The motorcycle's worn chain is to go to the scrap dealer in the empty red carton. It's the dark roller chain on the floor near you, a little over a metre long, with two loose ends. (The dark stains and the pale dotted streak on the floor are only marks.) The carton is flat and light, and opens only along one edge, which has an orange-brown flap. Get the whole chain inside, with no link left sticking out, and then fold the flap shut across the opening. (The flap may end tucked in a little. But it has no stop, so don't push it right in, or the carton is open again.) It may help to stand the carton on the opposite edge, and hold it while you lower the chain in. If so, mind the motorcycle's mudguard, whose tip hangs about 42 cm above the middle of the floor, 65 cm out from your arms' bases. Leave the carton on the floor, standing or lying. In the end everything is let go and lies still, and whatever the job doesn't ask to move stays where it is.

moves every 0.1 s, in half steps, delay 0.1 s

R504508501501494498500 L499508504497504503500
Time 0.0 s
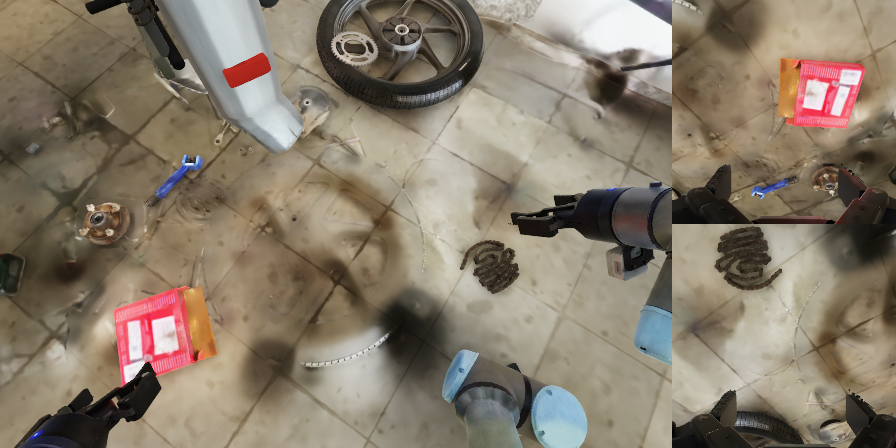C571 R591643305482589541407498463087 L423639235484588545407502462088

R508514501499490497500 L497516507492506503500
R518536503500474494500 L492538520482514508500
R526552506499464491500 L491552529474520511500
R536572508499448487500 L486570540465530516500
R539578509498442484500 L484580545460534519500
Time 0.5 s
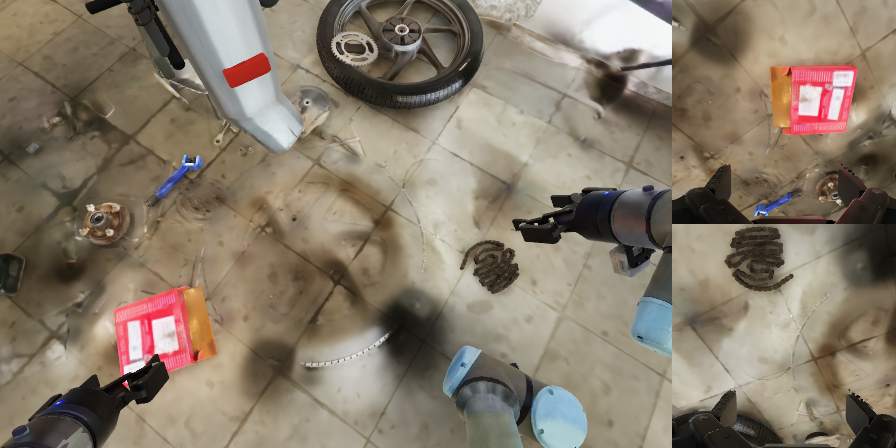C571 R595650305479590538415502447087 L422647239482592535404492472088

R544586509498438484500 L481588548455536521500
R544586509500440485500 L481588548455536521500
R545586507500440485500 L481586548455536521500
R545584507500438483500 L482588551456538519500
R544584509498438482500 L482586551456538519500
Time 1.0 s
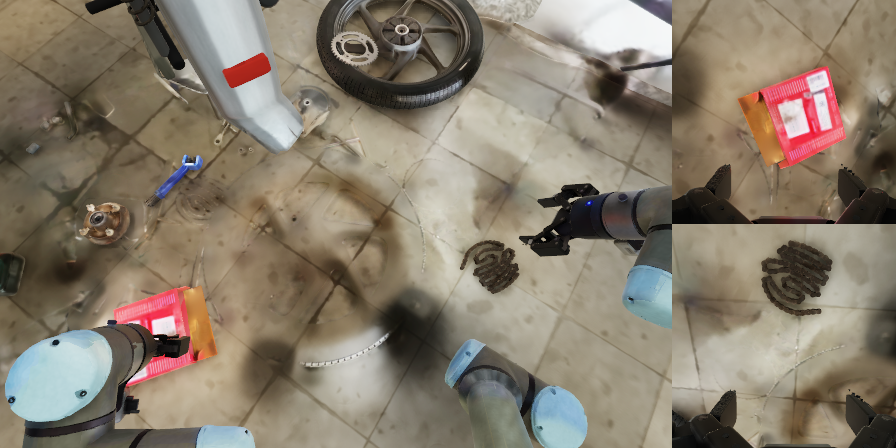C571 R605669307475593526450510414087 L417667250473596508404473506088

R544584509498438482500 L483586549456536519500
R544586509498440484500 L481586548457536522500
R545586507500440485500 L480586550457536522500
R545586507500440485500 L480586550457538522500
R545584507500438483500 L482586551456536519500
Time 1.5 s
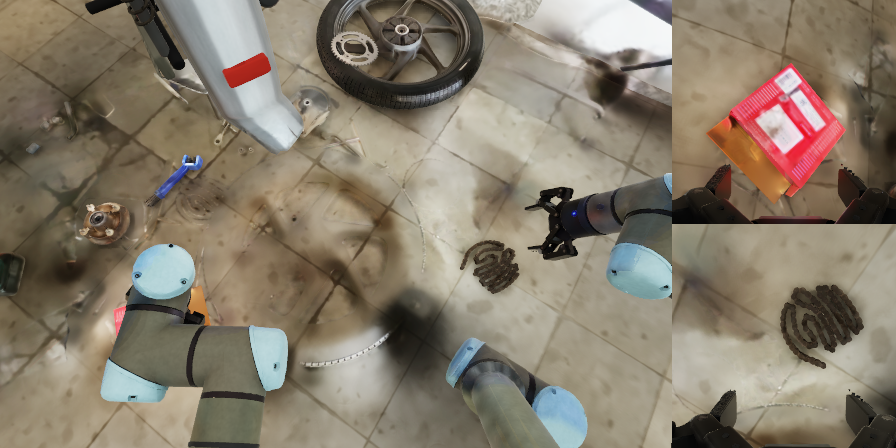C571 R615688309478597514498513401087 L413687261457589485417467544088

R544584509498438482500 L482586551456536519500
R544584509498438484500 L482586551455536521500
R544586509498438484500 L482586551455538521500
R545586507498438484500 L482586551455536521500
R544584509500438483500 L479586552456536519500
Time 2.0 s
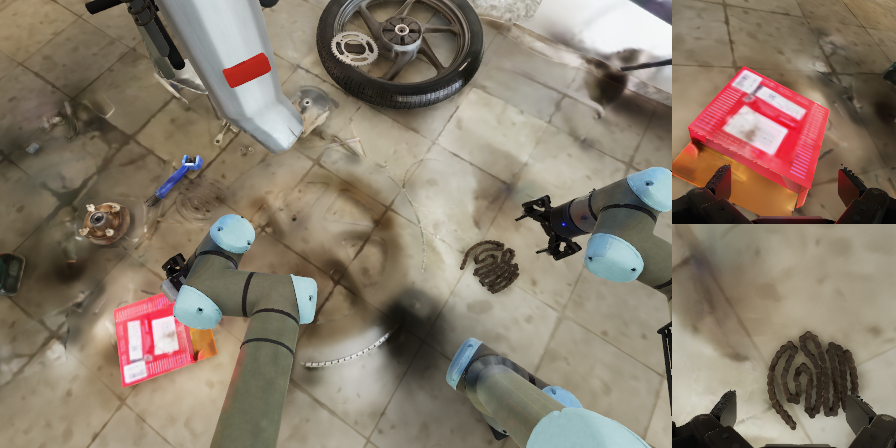C571 R625707311487599504547510412087 L409707272437572472439477576088

R544584509500440485500 L481586553458536520500
R540576507499446487500 L483576547461534517500
R535568505499452487500 L486566542465528516500
R524548505499466491500 L491544529476518512500
R514532503499476493500 L494530519484512507500
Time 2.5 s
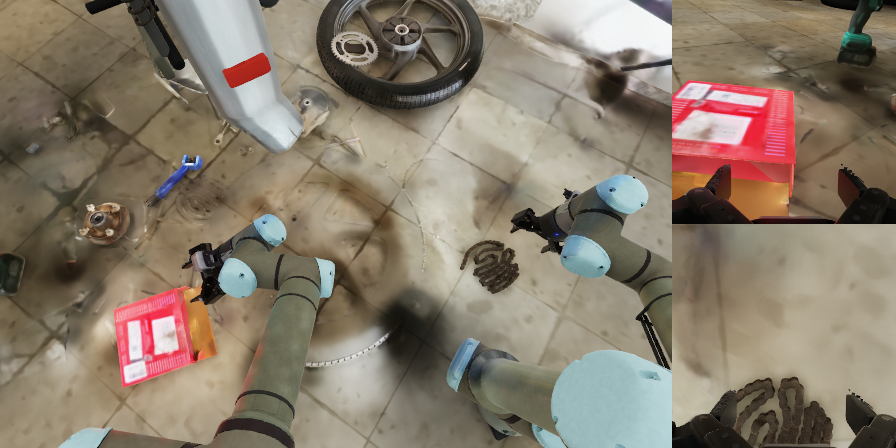C571 R634724313498600501580502440087 L404724283421553470463497593088

R506514500499490497500 L499512508495506502500
R503506499 L499506504
hold
hold
hold
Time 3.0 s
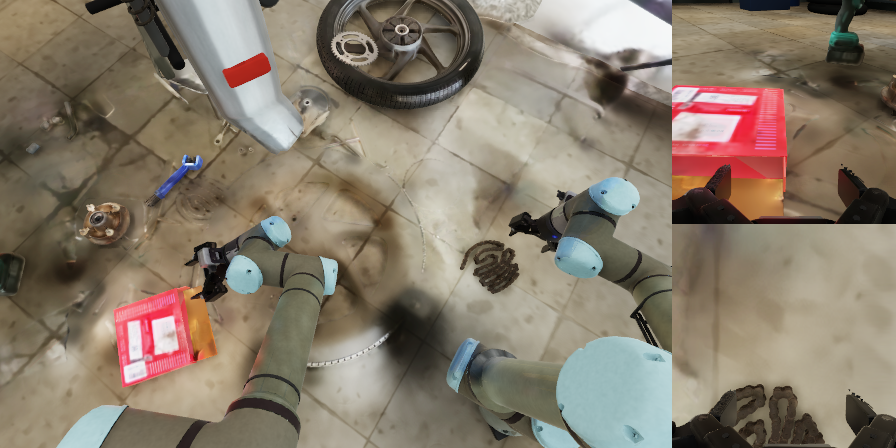C571 R636727313500600500584500446087 L404726285418550471467500594088

R503512503500500500460 L493510497500500500460
R505524509500500500460 L484518496500500500460
R508544512500500500460 L471534493500500500460
R511556515500500500473 L463544490500500500465
R509558510500500500488 L462544487498500499479
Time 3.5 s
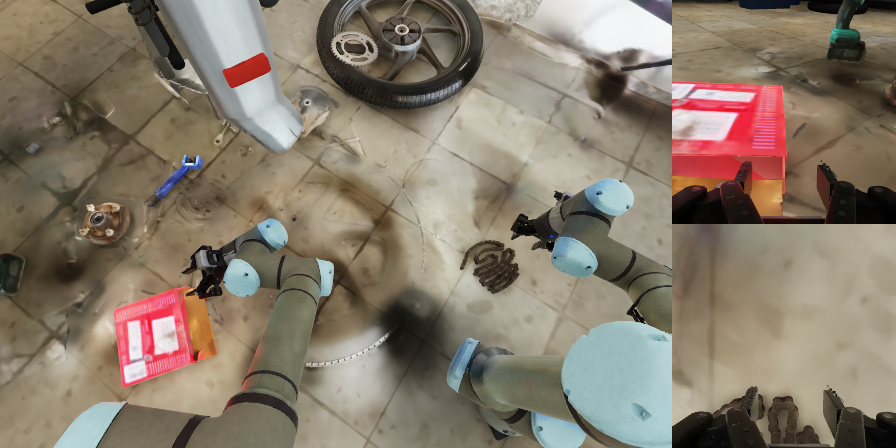C571 R637732315500600500584500446051 L401730284418550472467499594051

R506550507 L466538489497498501490
R500538500 L471524491
R497532497 L473518491
R488518487 L475510492
R482510480 L476512490
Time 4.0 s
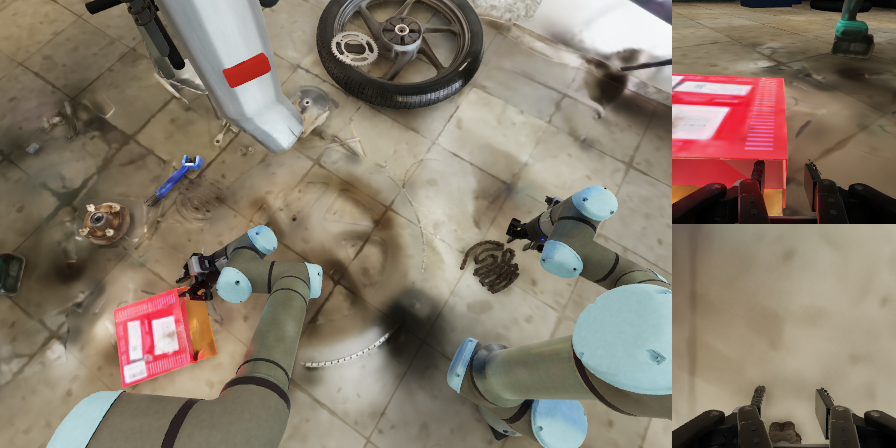C571 R637742316500600500584500446043 L394737282418550470466500594036

R477502476 L480510492
R477500476 L485508494
R475498475 L491504496
R475498475 L496502499
R480498479
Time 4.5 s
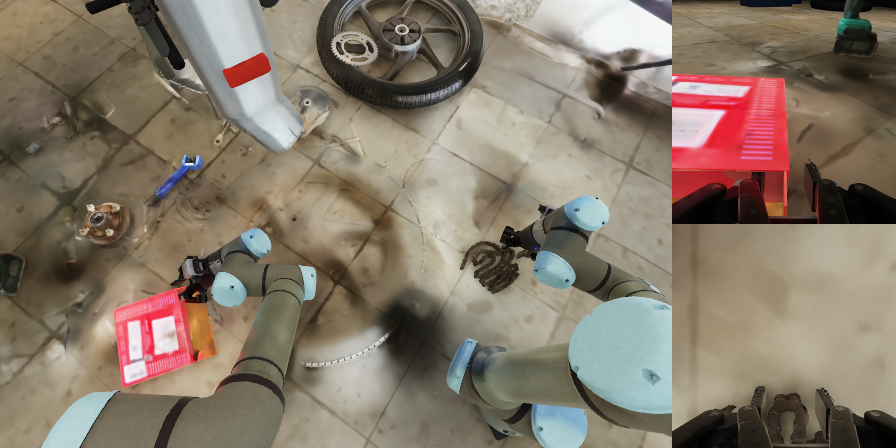C571 R632743310500600500584500446043 L390738280418550470466500594036

R485500483
R494500493
hold
hold
hold
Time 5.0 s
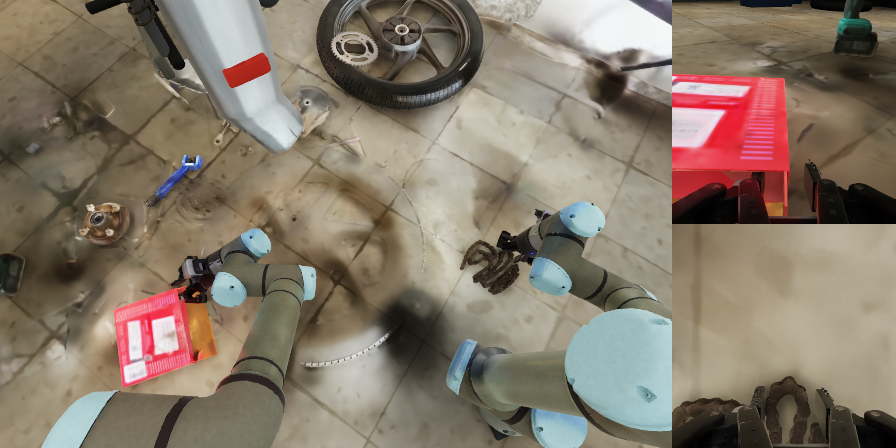C571 R630743307500600500584500446043 L390738280418550470466500594036

hold
hold
hold
hold
hold
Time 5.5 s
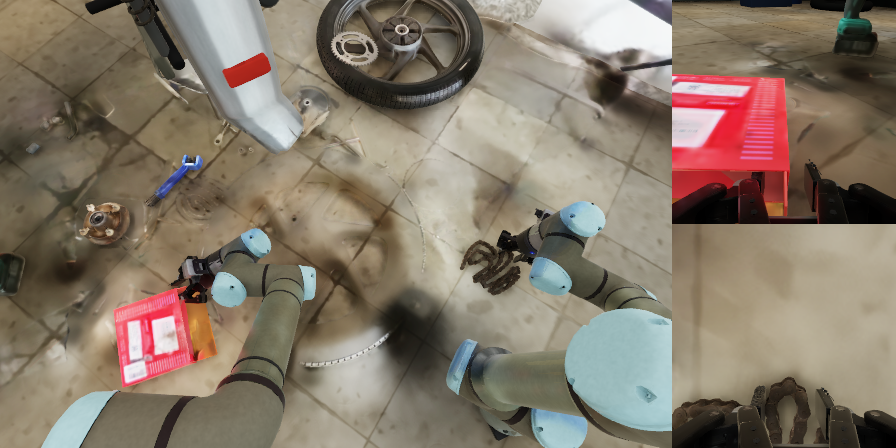C571 R630743308500600500584500446043 L390738280418550470466500594036

hold
R498500499500500500460 L498500499500500500464
R498500499500500500460 L496500499500500500464
R500500500500500500460 L496500499500500500465
R501500498500500500473 L499500497500500500480
R501500498500500500474 L501500498500500500495
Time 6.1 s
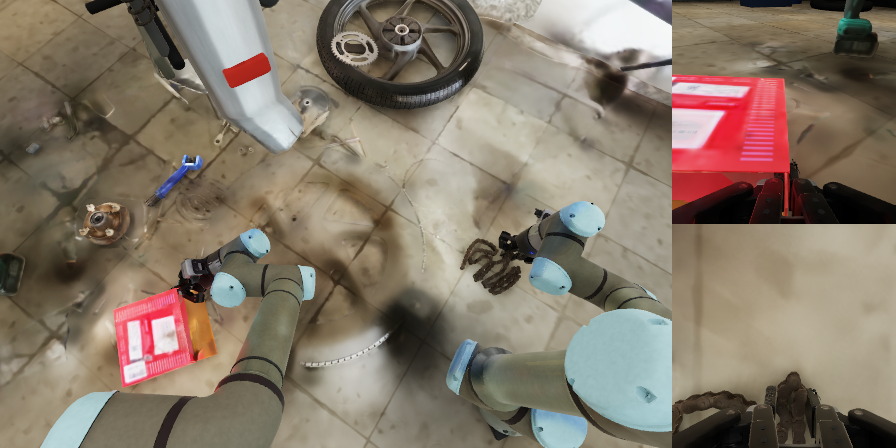C571 R630743308500600500584500446026 L389738280418550470466500594004

R500500500500500500475
R500500500500500500475
hold
hold
R500496500501500498490 L500492500502500494499
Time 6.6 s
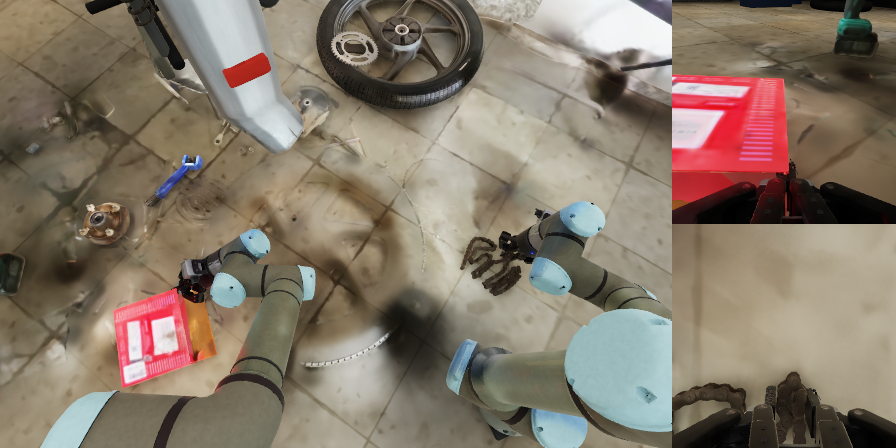C571 R630743308500600500584500446025 L389738280418550470466500594002

R499492502504500495490 L498482499504500489499
R500478504513500488490 L497452503510498474499
R499468508520500482490 L495428507514496465499
R500454511527500476490 L502406522520488454499
R499448513530500473490 L510402539524482451499
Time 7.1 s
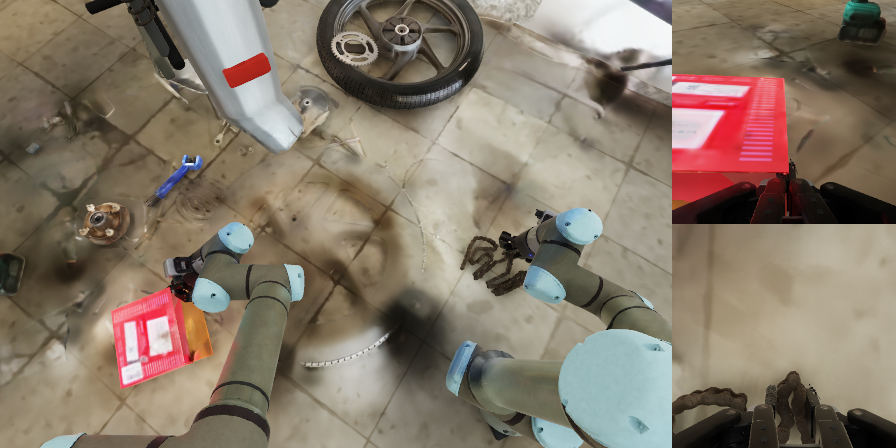C571 R630739309508599509584498446025 L389730280429565472464500593002

R499440514533500470490 L525412555526470452499
R493436517534500468490 L533426563524464456499
R490424520537500467490 L544442569524456462499
R489416522537500467490 L549452567525456465499
R483402526539500468490 L558460560525452469499
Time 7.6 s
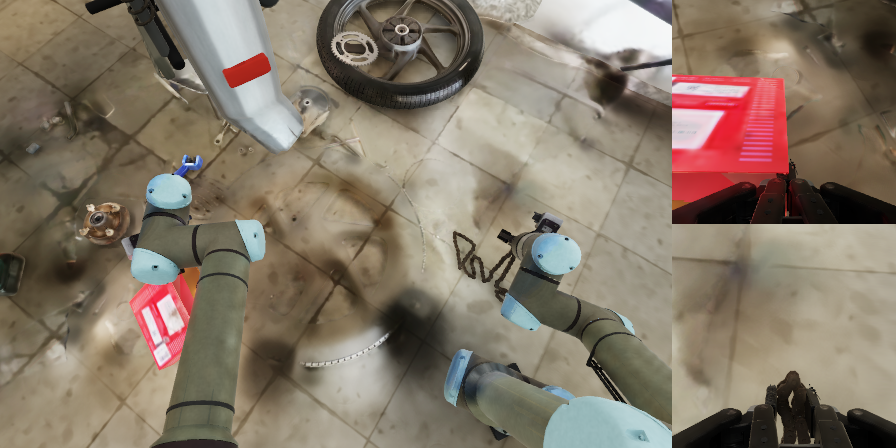C571 R629724312531588535583492445025 L396712293464590474441500581001

R480394529537500465490 L562462555526450472499
R472380532537496467490 L568466545527448476499
R468376532534494468490 L573468538530448480499
R463370535531486476490 L581470528533448483499
R459372533528482479490 L589470520532448485499
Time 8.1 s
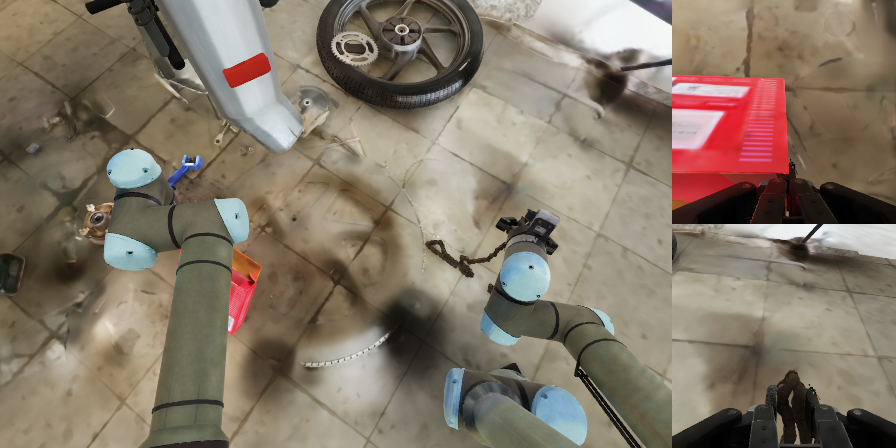C571 R623699319549565558582487445024 L412705304492599486414500551001

R457368532524472484490 L601474512533448487499
R452370533522468487490 L607476506534448490499
R450370529519462490490 L617480497537448493499
R447374526516462491490 L621480492536450495499
R446372522516458493490 L629484489536452497499
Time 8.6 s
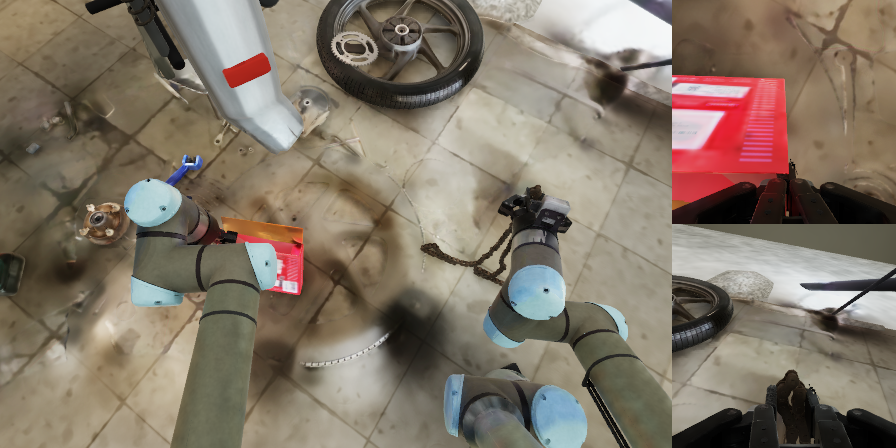C571 R612670326539547579592486463024 L436700306501599513401499511001

R444374521515456495490 L632486488534454501499
R446376517519454497490 L633490484535456503499
R444380516522456498490 L634492482536458506499
R448386512526460506490 L633494486532462506499
R448390512526464510490 L632496492527464507499
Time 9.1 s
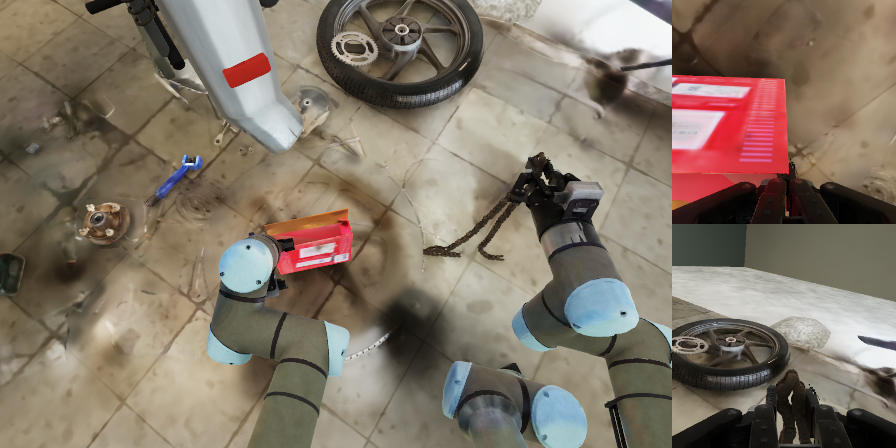C571 R599642330510534593599486495024 L466698302490592538403499475001

R450398506525468519490 L616500501517468505499
R450400506523470522490 L600506508511472504499
R451400504519472529490 L565516509504482501499
R449400503518472531490 L542520508502490501499
R447400503512474535490 L516522504
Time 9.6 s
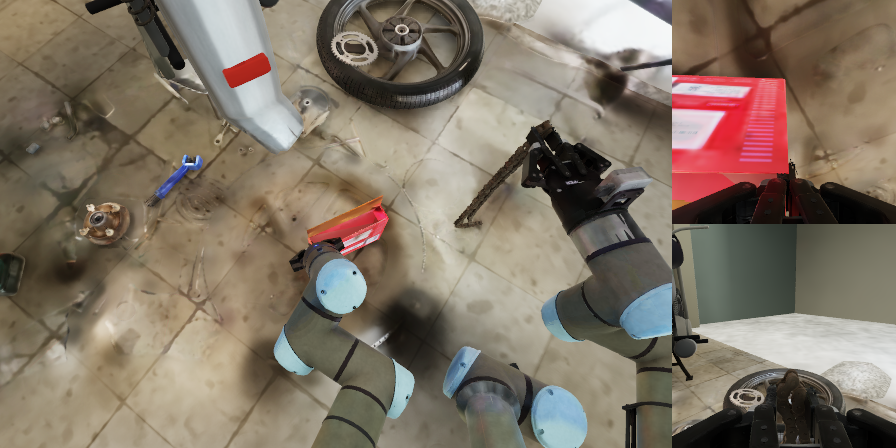C571 R588620332481516597598502519024 L489700303478587545411500455001

R445400502509474538490 L507522503
R440390500503476542490 L501516503
R438386499500478543490 L499512502
R431380496494482543490 L499506502
R431378496489484543490
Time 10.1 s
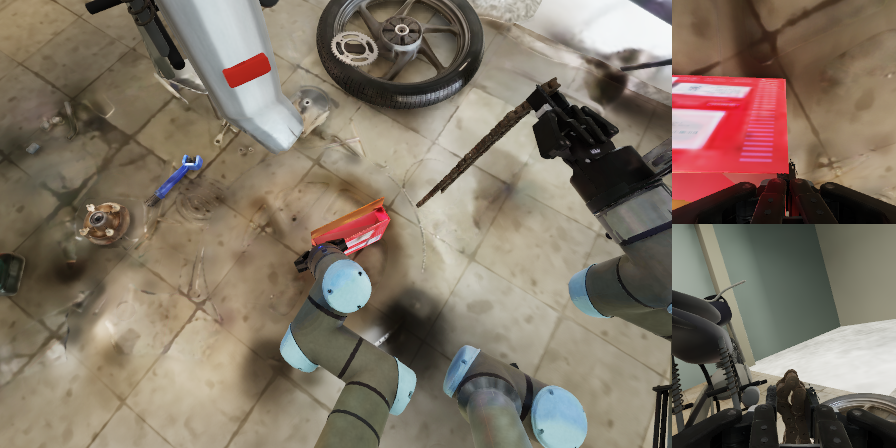C571 R574596332460503592588531537024 L490704303477587544411500454001

R427378494485490543490
R429378493483494543490
R428386491479498541490
R432390488479498541490
R436414483479500541490
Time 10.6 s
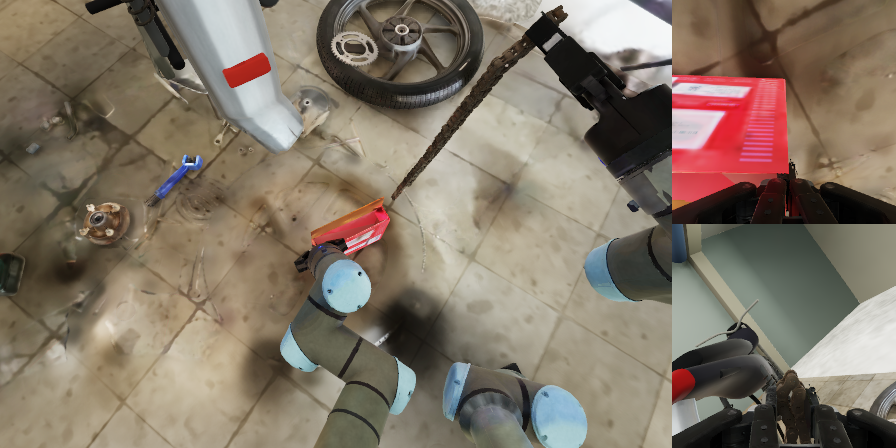C571 R558569330454500589569563535024 L490704303477587544411500454001

R442432479479500541490
R446464474479500541490
R446476472479500541490
R446492472480500539490
R446492472481500538490
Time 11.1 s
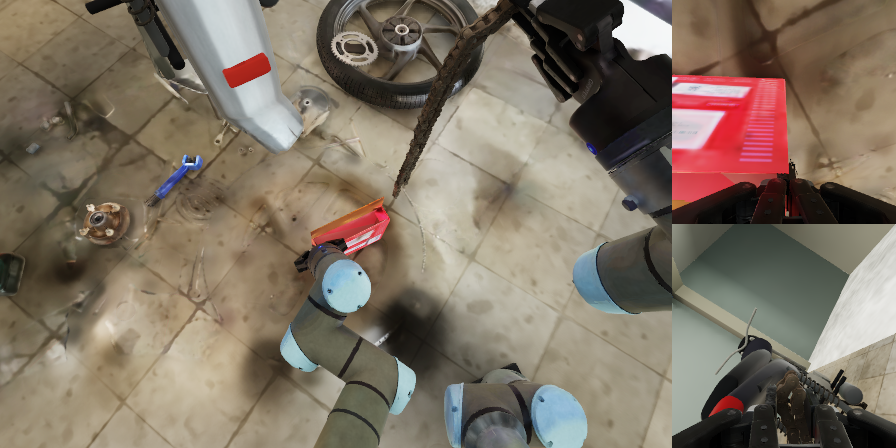C571 R545558325454501589544587522025 L490704303477587544411500454001

R447496470483500536490
R447494470484500535490
R449494476485500533490
R450494480486500529490
R455494484488500525490
